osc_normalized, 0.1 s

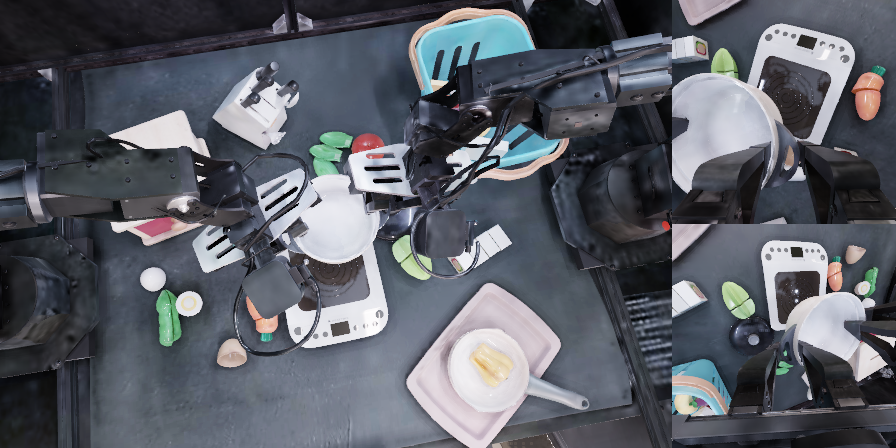R 25 -67 159, -15 30 -94, 0 95 30, 22. L 6 54 153, -10 -33 -94, -34 90 -28, 23. Camera -124 20 702, 24 -5 -97, -17 -99 1

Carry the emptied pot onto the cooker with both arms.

[-0.046, 0.022, -0.071, -0.004, 0.009, -0.003, 0.60, -0.046, 0.025, -0.073, 0.000, 0.000, 0.000, 0.58]
